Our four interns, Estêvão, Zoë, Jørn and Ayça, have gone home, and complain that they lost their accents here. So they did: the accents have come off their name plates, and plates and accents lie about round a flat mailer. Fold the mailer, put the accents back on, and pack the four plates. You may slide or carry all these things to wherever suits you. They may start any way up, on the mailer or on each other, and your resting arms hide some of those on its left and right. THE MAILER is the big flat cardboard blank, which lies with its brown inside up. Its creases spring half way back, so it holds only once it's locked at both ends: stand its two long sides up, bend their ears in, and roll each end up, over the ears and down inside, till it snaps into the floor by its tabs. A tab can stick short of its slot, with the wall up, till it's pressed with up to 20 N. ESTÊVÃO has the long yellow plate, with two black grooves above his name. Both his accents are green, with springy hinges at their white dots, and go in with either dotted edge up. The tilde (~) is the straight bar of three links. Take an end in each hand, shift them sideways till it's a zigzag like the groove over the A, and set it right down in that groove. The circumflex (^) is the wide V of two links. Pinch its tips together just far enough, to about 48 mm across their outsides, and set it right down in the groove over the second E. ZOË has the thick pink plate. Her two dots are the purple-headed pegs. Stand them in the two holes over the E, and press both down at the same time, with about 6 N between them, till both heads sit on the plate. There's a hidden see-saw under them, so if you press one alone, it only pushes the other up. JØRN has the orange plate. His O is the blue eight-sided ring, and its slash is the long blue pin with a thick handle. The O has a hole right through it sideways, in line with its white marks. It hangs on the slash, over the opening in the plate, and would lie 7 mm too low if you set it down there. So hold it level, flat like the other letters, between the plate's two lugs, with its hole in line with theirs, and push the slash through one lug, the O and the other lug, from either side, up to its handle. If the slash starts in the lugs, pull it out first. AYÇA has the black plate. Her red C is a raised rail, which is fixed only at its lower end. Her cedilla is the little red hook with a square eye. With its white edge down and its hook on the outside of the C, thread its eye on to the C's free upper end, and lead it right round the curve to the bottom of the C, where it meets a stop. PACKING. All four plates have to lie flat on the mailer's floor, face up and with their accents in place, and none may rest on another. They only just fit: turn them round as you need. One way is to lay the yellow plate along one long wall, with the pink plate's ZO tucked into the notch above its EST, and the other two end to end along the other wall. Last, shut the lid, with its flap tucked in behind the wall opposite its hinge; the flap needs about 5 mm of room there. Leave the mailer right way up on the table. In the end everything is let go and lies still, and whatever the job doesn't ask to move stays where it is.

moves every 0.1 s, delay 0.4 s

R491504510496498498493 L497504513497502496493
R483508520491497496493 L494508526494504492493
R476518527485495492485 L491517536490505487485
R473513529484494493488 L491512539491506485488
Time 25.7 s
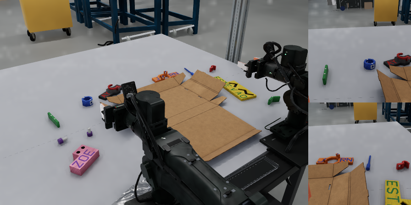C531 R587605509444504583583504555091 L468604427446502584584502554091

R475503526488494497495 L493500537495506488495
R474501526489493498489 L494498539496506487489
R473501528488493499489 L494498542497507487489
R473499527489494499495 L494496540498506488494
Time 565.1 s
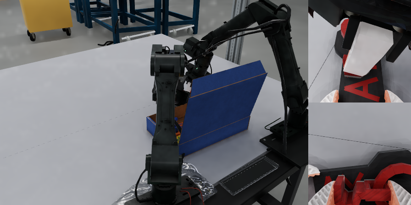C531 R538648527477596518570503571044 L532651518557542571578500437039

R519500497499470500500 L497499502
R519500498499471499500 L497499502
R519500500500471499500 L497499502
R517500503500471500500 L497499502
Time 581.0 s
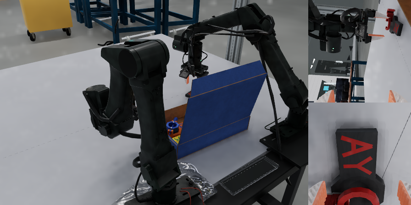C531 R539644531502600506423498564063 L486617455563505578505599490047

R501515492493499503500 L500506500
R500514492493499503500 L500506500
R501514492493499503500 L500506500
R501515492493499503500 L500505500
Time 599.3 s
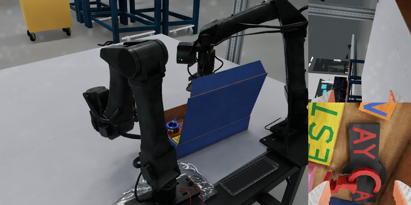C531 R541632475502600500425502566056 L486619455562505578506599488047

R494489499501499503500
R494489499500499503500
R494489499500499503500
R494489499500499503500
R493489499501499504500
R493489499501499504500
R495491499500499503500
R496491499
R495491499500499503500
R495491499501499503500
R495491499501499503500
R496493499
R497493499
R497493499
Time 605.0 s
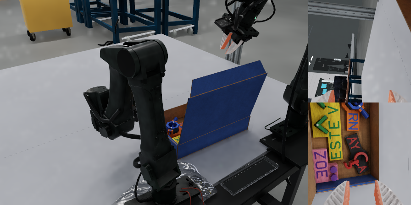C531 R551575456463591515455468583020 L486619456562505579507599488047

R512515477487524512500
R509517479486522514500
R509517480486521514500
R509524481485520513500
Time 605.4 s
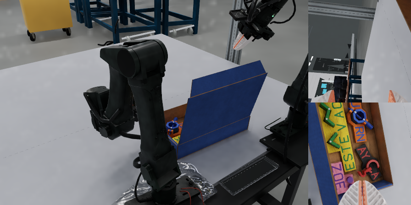C531 R556570446452586514471469591001 L486619456562505579507599488047

R509530482484519513500
R507539487486517510500
R505544491488515508500
R502538496492512505500
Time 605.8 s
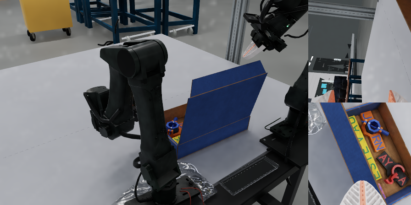C531 R561574436440580508489482598000 L486619456562505579507599488047

R499537502497509502500
R496536506499507501500
R494538510502505499500
R494537513503503499500
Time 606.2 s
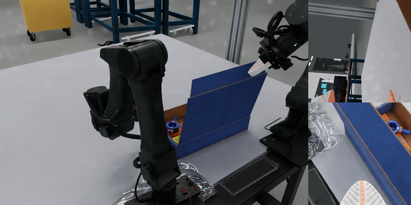C531 R564586430431573502503500600000 L486619456562505579507599488047

R488526524502502498500
R484516532502500496500
R486510525502497495500
R486514522502494492500
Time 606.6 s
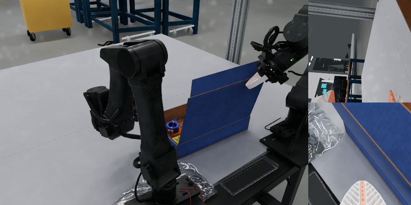C531 R563594431429571503508504600000 L486619456562505579507599488047

R484515525500494490500
R486515520500494490500
R483514518499494490500
R479511521498495490500
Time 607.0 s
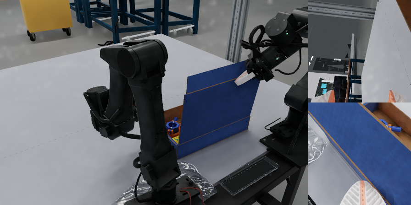C531 R557595443429571506514506599000 L486619456562505579507599488047

R481509519498496492500
R481512519498495491500
R480515522498496490500
R482513520498497492500
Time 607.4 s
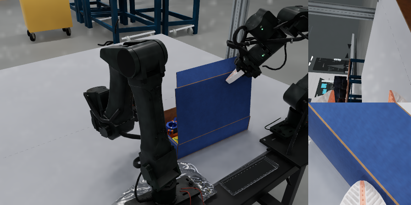C531 R553599453438578507517505598000 L486619456562505579507599488047

R483519520498497491500
R482521523497498490500
R484521520498498491500
R487522517498498491500
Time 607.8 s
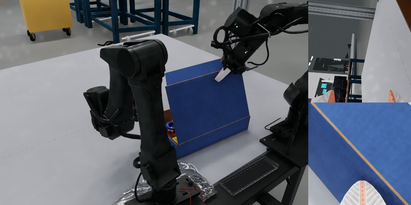C531 R546603462446584506519505598000 L486619456562505579507599488047

R489521515498498493500
R489522515498498493500
R491521513499499493500
R492514509499498496500
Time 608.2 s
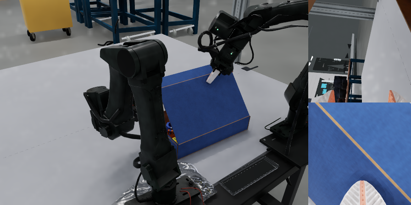C531 R542608468454589505520505598000 L486619456562505579507599488047

R492512508499499497500
R493512507
R493513507499499497500
R494514507499499497500
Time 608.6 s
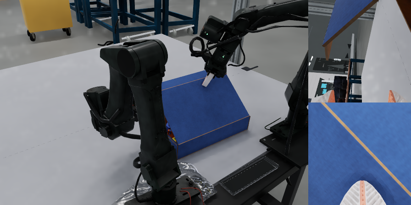C531 R540613472461592504521504598000 L486619456562505579507599488047

R494514507499500496500
R494514507499500497500
R495513506499500497500
R496510505
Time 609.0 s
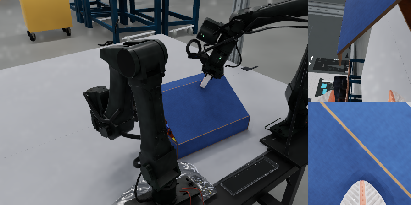C531 R539616474462593504521504598000 L486619456562505579507599488047

R497508504
R497507504
R497507504
R497507503
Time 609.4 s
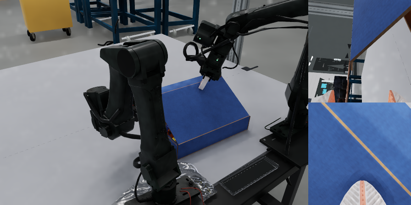C531 R538618475465594504521504598000 L486619456562505579507599488047

R497506503
R497507503
R497507503
R497507503
R497507503
R497507503
R497507503
R497507503
R498505502
R499502501
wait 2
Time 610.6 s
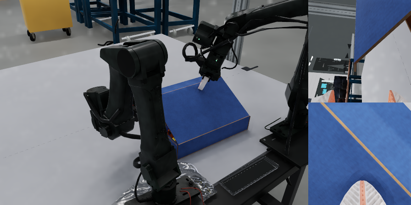C531 R537619476466594504521503598000 L486619456562505579507599488047

L503500502500501500493
L505500504501502500493
L508500507501502500488
L510501510500502498490
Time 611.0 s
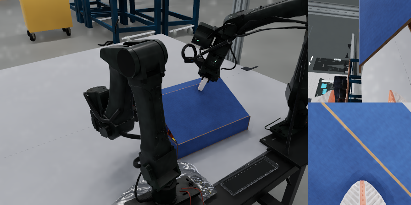C531 R537619476466594504521504598000 L486619456562505579507599488047

L509500512499502498495
L507501512497502496500
L505499513
L503497514500501499500
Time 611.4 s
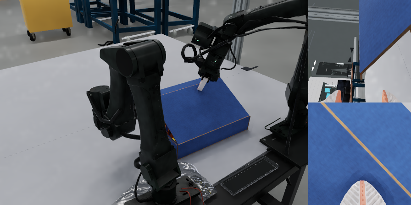C531 R537620476466594504521504598000 L488618457564504577504600492034

L500496513
L499496512501500500500
L499496512501501501500
L499496511
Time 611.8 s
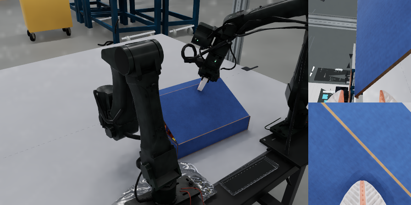C531 R537620476466594503521504598000 L493620459567504574506599489031

L499495510
L499495510503500502500
L498495510503500502500
L497496509
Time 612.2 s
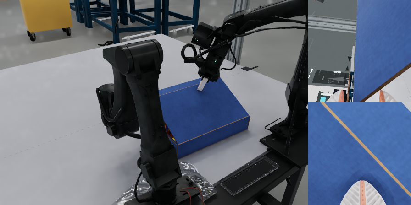C531 R537620476466594503521504598000 L494620462569504572507599488031

L496496507
L496495507
L496495506
L496495506
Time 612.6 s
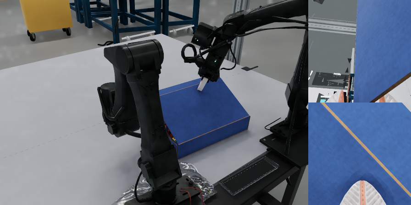C531 R537620476466594503521504598000 L495620463570504572506599488031

L496495506
L496495506
L496495506
L497496505
L498498503
L499499501
hold
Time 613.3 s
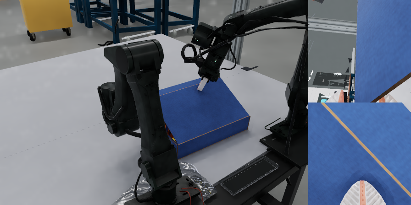C531 R537620476466594503521504598000 L495619463569504572506599489031

hold
L499500500500500500469
L499500500500500500469
L500500500500500500492
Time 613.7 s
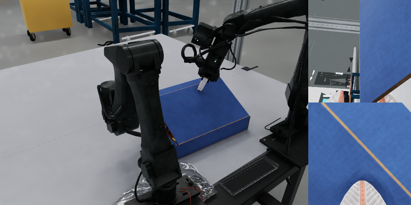C531 R537620476466594503521504598000 L495619464569504572506599490031

hold
hold
hold
hold
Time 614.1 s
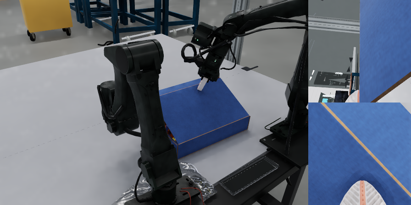C531 R537619476466594504521504598000 L495619464569504572506599490003

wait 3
L499501500498500499498
L499502500496500497498
R501500500 L500503500491500494498
L499505500487500492498
R501499500 L500503500485501491498
R501499499 L500497500487501492498
R501498499 L501495500488501492498
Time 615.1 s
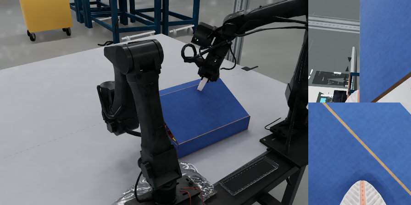C531 R537619476466594504521504598000 L494621464569505572509598484003

R501498499500500499500 L501495499488501492498
R501497499 L500496499487501491498
R500497499 L500496499487501492498
R499497500 L500495500487501492498
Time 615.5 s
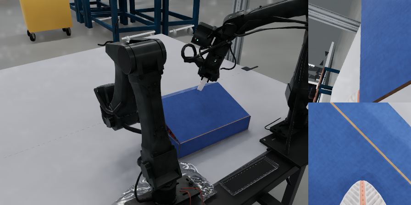C531 R537619476466594504521504598000 L494625464570512571522590463003

R499498500 L500493500489501492498
R499498500501500499500 L499493500489500493498
R499499501 L500494500488500492498
R498499501 L500495500487500492498
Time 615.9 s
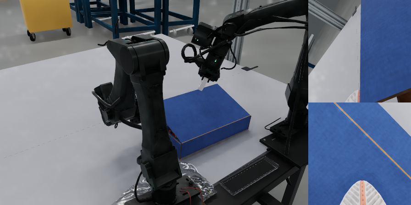C531 R537619476467594503521504598000 L495628463572518567534576444003

R499499502 L500496500487500492498
R499499502 L499497500487500492498
R498499503 L499500499486500491498
R498500503501501499500 L499502499485500491498
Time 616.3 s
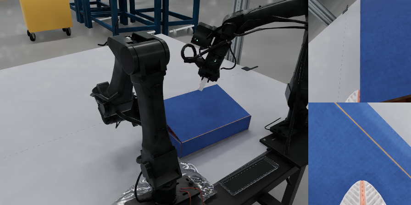C531 R537620476467595503521504598000 L496629463574521563542559431003

R498500503 L500504498484500491498
R498499503 L500504497484500491498
R499499504 L500506497484500491498
R499499504 L500506497485500492498
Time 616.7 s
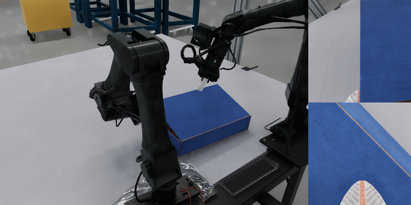C531 R537620476468595503521504598000 L496628462577523560547543423003

R498500504 L501506497487500493498
R498500503 L501505496488499493498
R498500503502500500500 L502506495489499494498
R498499503 L502506495490499495498
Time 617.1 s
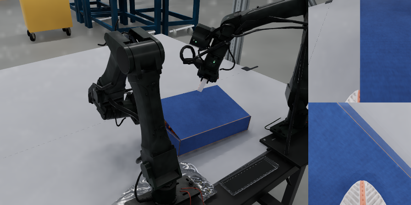C531 R537621477469595503521504598000 L496629462580525555550523417003

R498499503 L502506495491499496498
R498499503 L502507495492499496498
R498499503 L502507495492499496498
R499499502 L502506495492499496498
